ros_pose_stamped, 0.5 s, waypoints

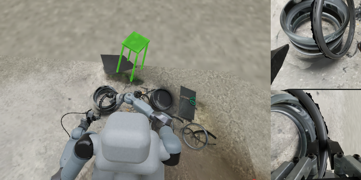R 469 286 226, 24 83 -51, 40 39 83, 14. L 303 348 238, 79 -18 -59, -25 -97 -4, 101. Camera -12 -21 1483, 41 2 -91, 8 -100 2
right_pose: {position: {x: 0.4688, y: 0.2856, z: 0.2264}, orientation: {x: 0.243, y: 0.833, z: 0.496, w: 0.002}}
right_gripper: {position: 0.0136}
left_pose: {position: {x: 0.3027, y: 0.3479, z: 0.2379}, orientation: {x: 0.882, y: -0.119, z: 0.453, w: 0.041}}
left_gripper: {position: 0.1014}

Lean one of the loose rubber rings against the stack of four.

right_pose: {position: {x: 0.4732, y: 0.2882, z: 0.2136}, orientation: {x: 0.246, y: 0.839, z: 0.486, w: -0.001}}
right_gripper: {position: 0.0481}
